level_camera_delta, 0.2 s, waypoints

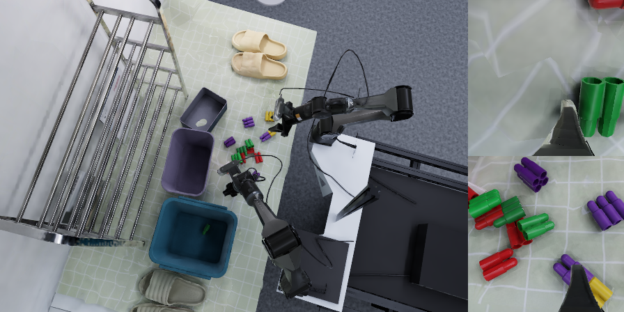R 156 1206 453, -62 78 4, 19 9 98, 45. L 20 1292 218, -5 99 9, 87 0 49, 46. Camera 1309, 0 97 26, 100 0 0

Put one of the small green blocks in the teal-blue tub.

R500500500500500500499 L500507499500501500494
